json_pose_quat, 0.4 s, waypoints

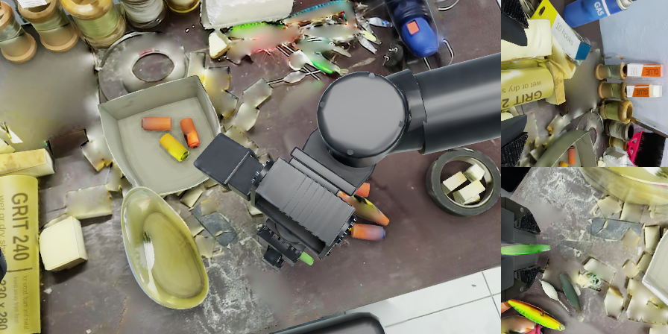R 261 -82 67, 0 0 -100, 61 -79 0, 12. L 374 331 144, 79 -22 -57, -26 -96 0, 82. Camera 167 -3 767, 30 -8 -95, -26 -97 0
{"right": {"position": [0.261, -0.082, 0.067], "rotation": [0.002, -0.947, -0.321, 0.001], "gripper": 0.012}, "left": {"position": [0.374, 0.331, 0.144], "rotation": [0.062, 0.878, -0.117, 0.461], "gripper": 0.082}}

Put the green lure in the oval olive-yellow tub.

{"right": {"position": [0.266, -0.036, 0.110], "rotation": [0.046, -0.853, -0.519, 0.021], "gripper": 0.000}}
